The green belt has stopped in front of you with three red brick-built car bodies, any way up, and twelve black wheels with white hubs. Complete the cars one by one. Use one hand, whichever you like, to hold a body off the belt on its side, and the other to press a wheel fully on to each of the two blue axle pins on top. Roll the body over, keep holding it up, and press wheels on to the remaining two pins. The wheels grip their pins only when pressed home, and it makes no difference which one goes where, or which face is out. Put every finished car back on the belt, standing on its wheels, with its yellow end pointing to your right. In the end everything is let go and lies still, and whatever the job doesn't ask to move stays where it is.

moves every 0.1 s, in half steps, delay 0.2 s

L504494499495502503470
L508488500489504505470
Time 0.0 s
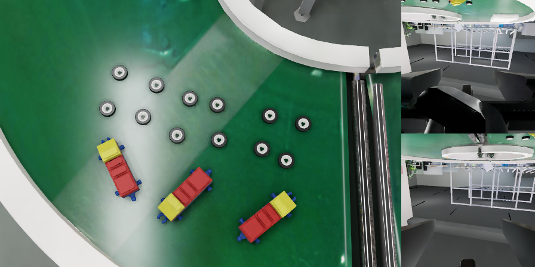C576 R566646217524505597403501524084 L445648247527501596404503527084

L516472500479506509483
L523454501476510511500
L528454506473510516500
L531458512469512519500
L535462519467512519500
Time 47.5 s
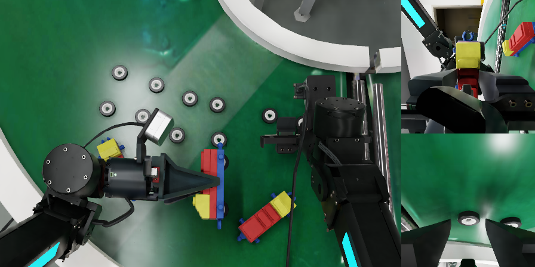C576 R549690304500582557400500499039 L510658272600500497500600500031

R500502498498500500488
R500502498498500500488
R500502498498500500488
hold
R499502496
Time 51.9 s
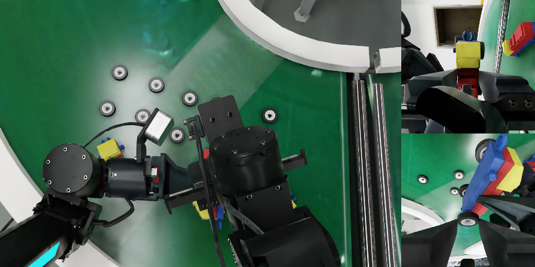C576 R510650281483584552405499470027 L510658272600500497500600500031

R498488509
R500492508
R501494506
R500496502
hold
hold
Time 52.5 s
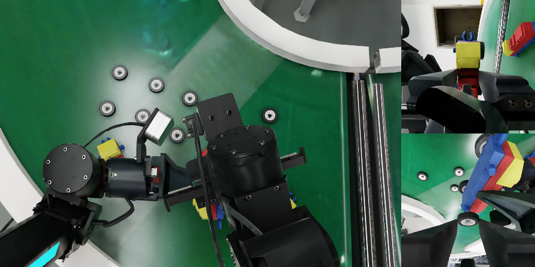C576 R510649282483582554405499470027 L510658272600500497500600500031

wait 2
R502502502
R502508500
R502512500
R502510502
R500508502
R502512500
R502514500
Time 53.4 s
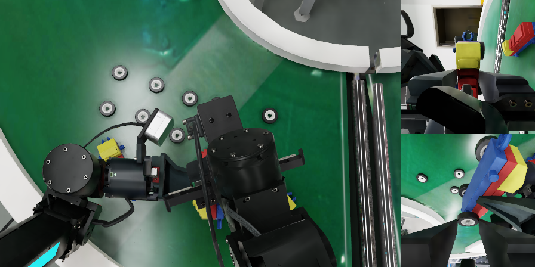C576 R510651282483582554405499470027 L510658272600500497500600500031

R502516500
R502508500
R502506500
R502504500
R502504500
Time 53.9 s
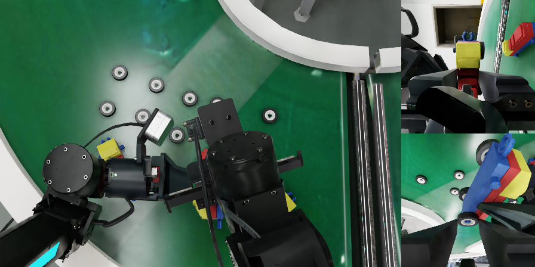C576 R510653282483582555404500470027 L510658272600501497499600499031

R502504500
R502504500
R502504500
R502504500
R502504500
R502504498
R502504498
R502504500
R502504500
R502502498498498500514
R502498498498498500511
R502486500498500500507
R498474500
R502464510
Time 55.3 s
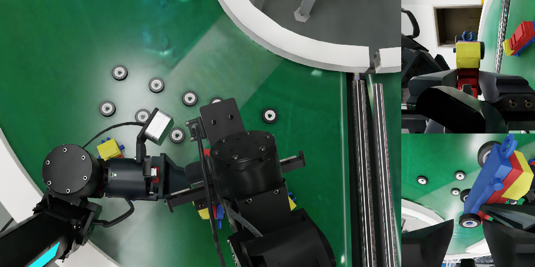C576 R511653282483582554404499471037 L510658272600500498500600500031

R508462517496502499500
R525484538493506497508
R537510549491510498508
R542526550489510496505
R540538541489508496500
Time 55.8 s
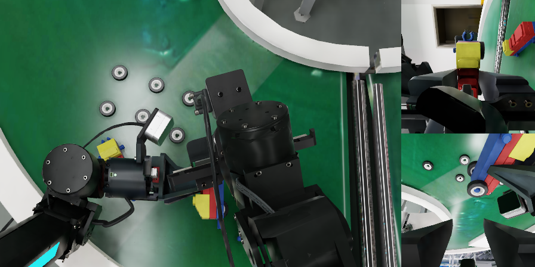C576 R513645289484582555404499474042 L510658272600500498500600500031

R534548535491508498500
R537558537493508497500
R524540527496506499500
R524542524496504499500
R524550525498504498500
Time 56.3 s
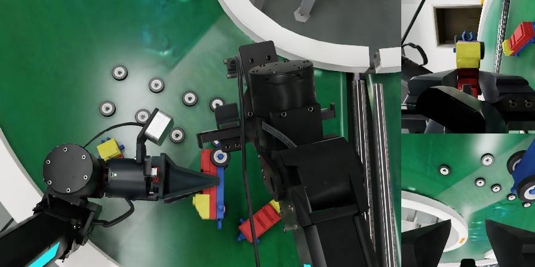C576 R523655299490586550402499482044 L510658272600500498500600500031

R531566530496506499500
R523548522
R518546519498504500500
R516548519
R520560518498504498500
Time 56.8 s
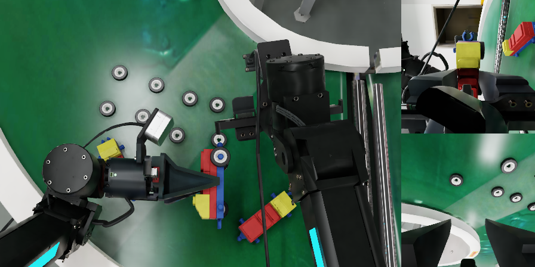C576 R529666304493587548401500486044 L510658272600500498500600500031

R515546511
R508532508
R506528509
R508530507500500500500
R508528507
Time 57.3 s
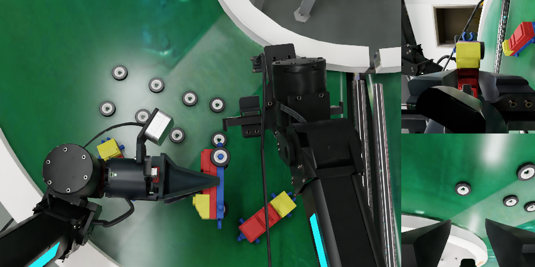C576 R532675307494588548401500489044 L510658272600500498500600500031

R505524505
R503518503
R502518502498500500500
R500520502
R500522500
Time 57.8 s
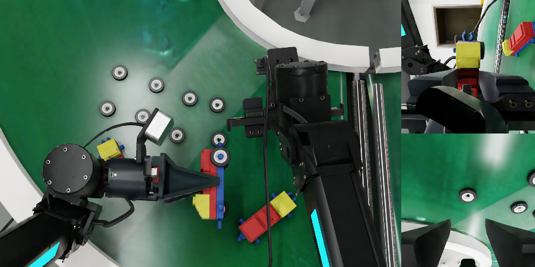C576 R534680307495588548401500490044 L510658272600500498500600500031

R500518502
R500510502
R498506502
R498506500
R498504500
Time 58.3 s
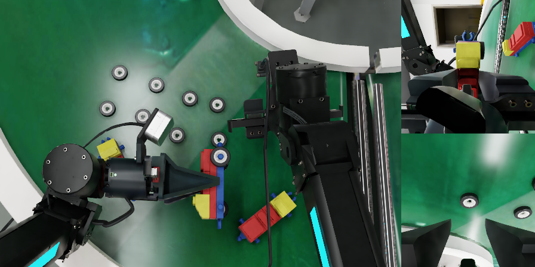C576 R534682308495588547400500490044 L510658272600500498500600500031

R496506501
R496504501
R496504501
R498506500
R498506498
R498506498
R498506498
R498506500
R496504501
R498504500
R498504500
R498506500
R496518499
R496528501
R496528501
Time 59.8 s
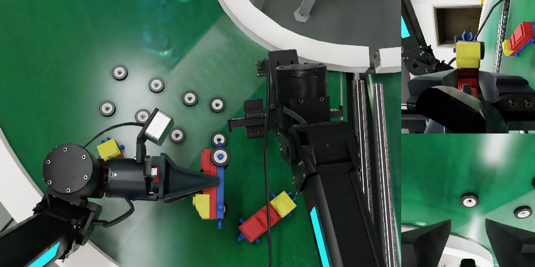C576 R534683308495588547400500490044 L510658272600500497500600500031

R496524501
R496522501
R496522501
R496518501
R496520501
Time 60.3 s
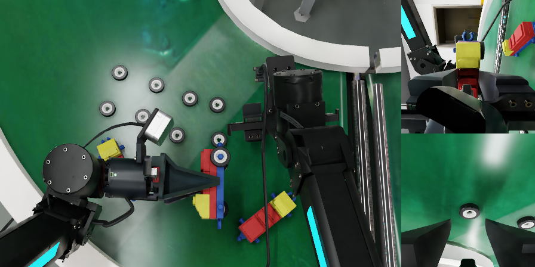C576 R534687307495588547400500490044 L510658272600500497500600500031

R496520501
R498516500
R498512498
R498508500
R498506500
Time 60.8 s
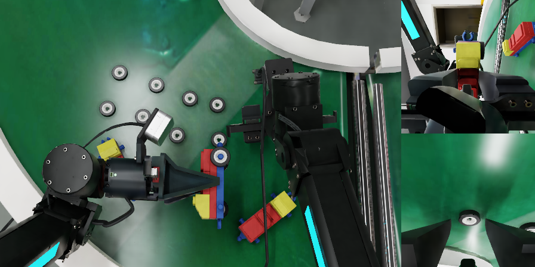C576 R534690307495588547400500490044 L510658272600500497500600500031

R496506501500498500470
R498506500500498500470
R498506500500498500482
R498506498500498500488
R498506498498500500488
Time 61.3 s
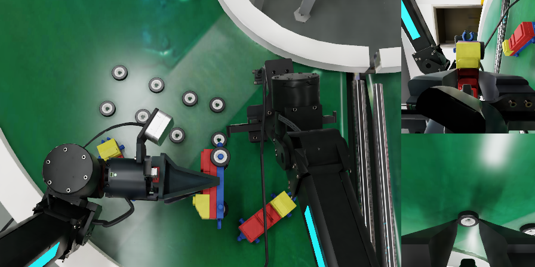C576 R534690308495588547400500490027 L510658272600500497500600500031

R498506498498500500488
R497506497
R497508497
R498508498
R498506498
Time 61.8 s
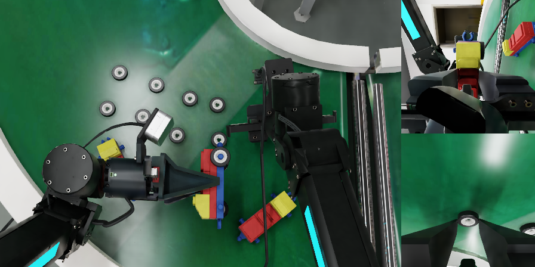C576 R534690308495588548400500490027 L510658272600500497500600500031

R497506497
R497506497
R498506498
R498506498
R497506497
R497506497
R498506498
R498506498
R498506498
R496488499
R495468497
R486434491498496498490
R476408485498494500490
R466384477500492500490
R464382465500492500490
R457394446498490498490
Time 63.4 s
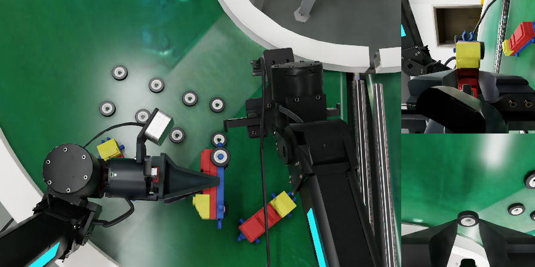C576 R533680307495588547401500489027 L510658272600500497500600500031

R453402435498488500490
R448416421498486500490
R446428411498486500490
R455452416500486500490
R463470424500488500490
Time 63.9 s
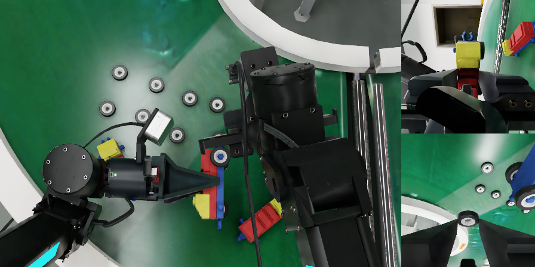C576 R521653293490588547402500480027 L510658272600500497500600500031

R471478433502490500490
R479486460502494502490
R482488463504494501490
R485494458502494502490
R482494455502494502490
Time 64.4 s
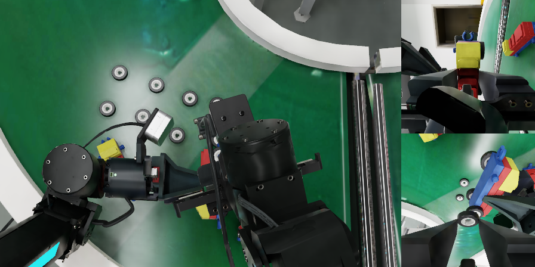C576 R514647277486588545404499472027 L510658272600500497500600500031

R485490468504494501490
R489496476
R491498479
R492498483502496502490
R495498485
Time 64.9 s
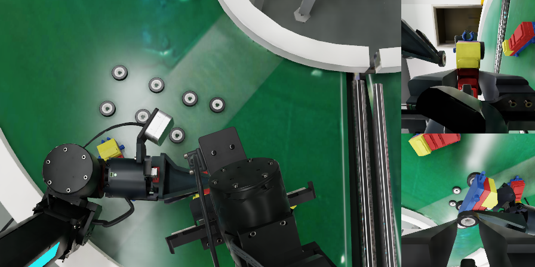C576 R512647268484588545405499468027 L510658272600500497500600500031

R493498485
R492502490
R491506496502498500490
R494506499
R496500499
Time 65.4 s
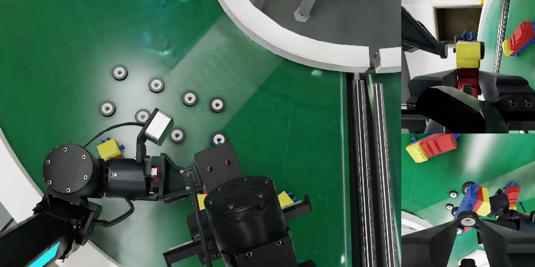C576 R511649265483588544406499466027 L510658272600500497500600500031

hold
R498496500
R498496500
R498496500
R498494500
R498494500
R498494500
R498494500
R498494500
R498496500
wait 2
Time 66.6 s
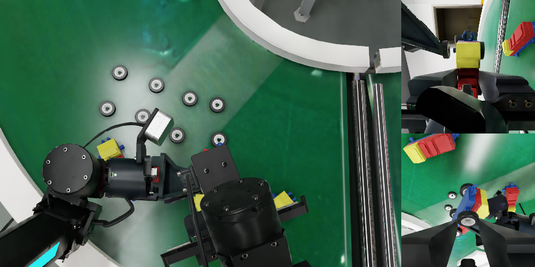C576 R510649265483588545406500466027 L510658272600500497500600500031

hold
R500502502
R500508502
R502514500
R502516500
R502514500
R500512502
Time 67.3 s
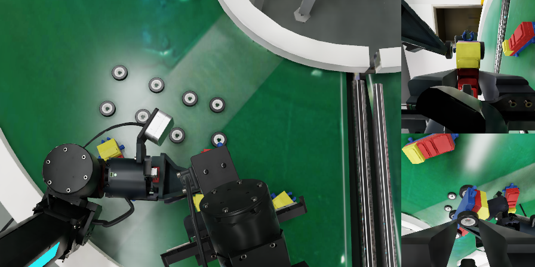C576 R510651265483588545406500466027 L510658272600500497500600500031

R502514500
R502518500
R502514500
R502508500
R502506500
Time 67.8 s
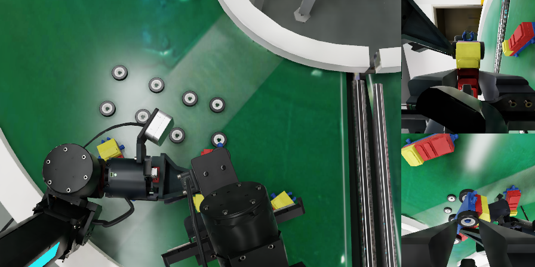C576 R510653265483587546406500466027 L510658272600501497499600499031

R502506500
R502506498
R502506498
R502506500
R502506500
R502506498
R502506498
R502506498
R502508500
R502508498
R502502498498498500514
R502500500498498500511
R502488500498498500507
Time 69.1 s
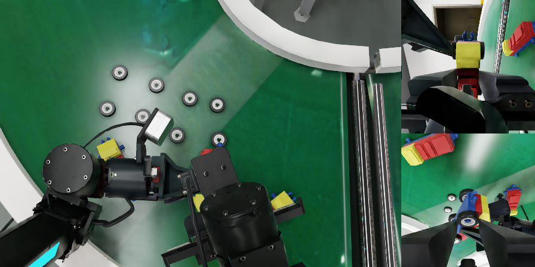C576 R510653265483587546406500466028 L510658272600500498500600500031

R500476500
R501468506498496500500
R505464511496492501500
R514492534498482500508 L490502490498494500490
R521522551498474500508 L479502478498488500490
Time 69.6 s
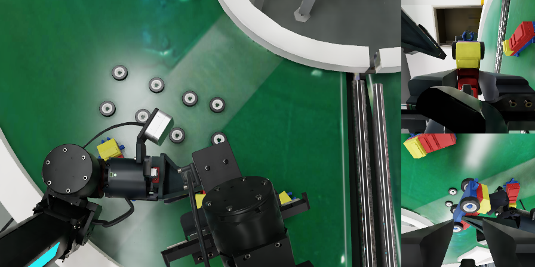C576 R510648266483587547406500466037 L510658272600500497500600500031

R520534547498476500505 L477500480500488500490
R507542541500476502500 L472498484502482500490
R495550542503476503500 L463498479502476500490
R494564548503478503500 L456496477504472499490
R497542531502486502500 L471496490506480499490
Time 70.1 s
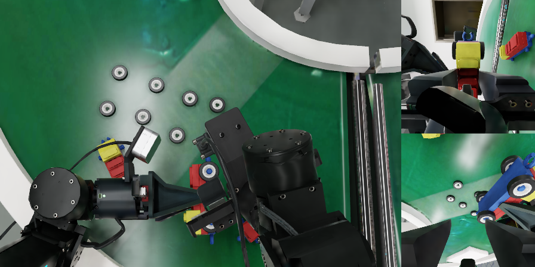C576 R514651277475587543412499452044 L505658266600501505499600497031

R493538532503484503500 L478496501506484499490
R486544540505480503500 L477498507504482499490
R488564548503478503500 L473498506504480499490
R492546528500486502500 L481498506504486499490
R491542526503486503500 L487498505504490499490
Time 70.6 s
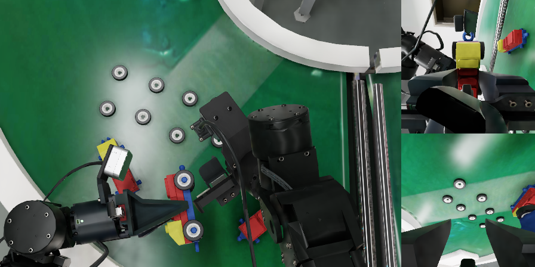C576 R513663286469586542419499442044 L498658265598501520500600498031

R488542531505484505500 L488498503502492500490
R490552531505484505500 L488498503502492500490
R494540520501488504500 L491498504502492500490
R493528516503490503500 L495498503
R492528512503490503500 L497498503
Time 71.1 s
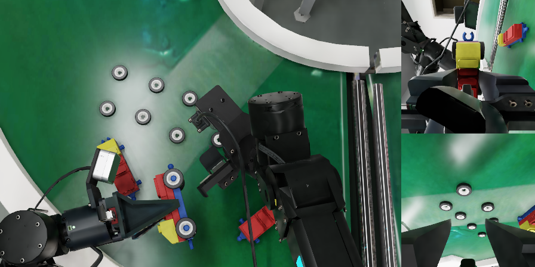C576 R512674293464584540425500434044 L496658265597501526500600498031

R494530510500492502500 L496498501
R495528507498494502500
R497522507500494502500
R497518505500494502500
R497520503
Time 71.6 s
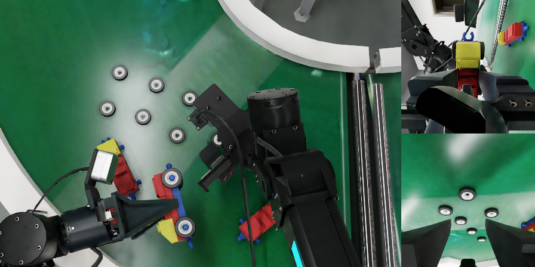C576 R511678295463584540427500431044 L496658265596501527500600498031

R496522501
R497522503
R496518501
R498514498
R498508498
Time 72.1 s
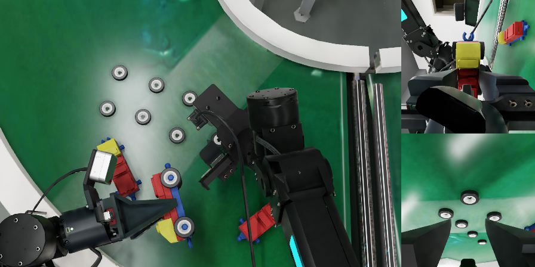C576 R511682297462583540428501430044 L495658265596500528500600499031

R498508498
R497508497
R497508497
R497508497
R497508497
R497508497
R498508498
R498506498
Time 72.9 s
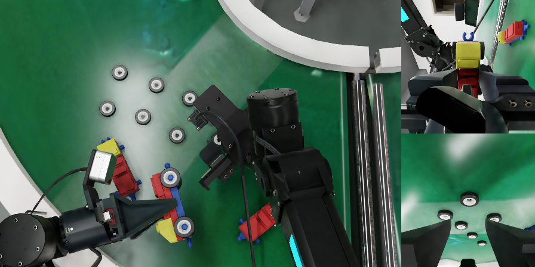C576 R511682297462583540428501430044 L495658265596500528500600499031

R498506498
R498506498
R498506498
R498506498
R498506498
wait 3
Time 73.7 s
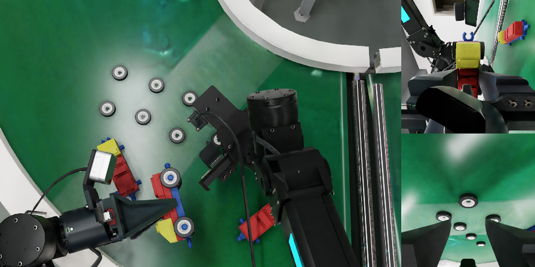C576 R511683296461583540429500430044 L495658265596500528500600499031

R500514500
R500524500
R502524500
R500518500
R500514502
R500516502500498502500
R500514500
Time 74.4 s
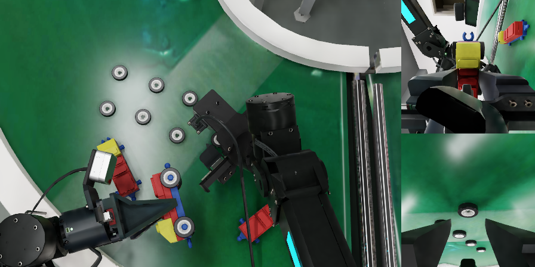C576 R511687296461583539429500430044 L495658265596500528500600499031

R500514500
R500512500
R500510500
R500506500
hold
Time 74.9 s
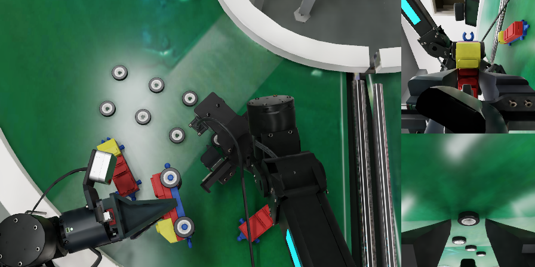C576 R511690296460583539430499429044 L495658265596500528500600499031

hold
R500502498500500500470
R500502498500500500470
R500500498500500500481
R500500498500500498487
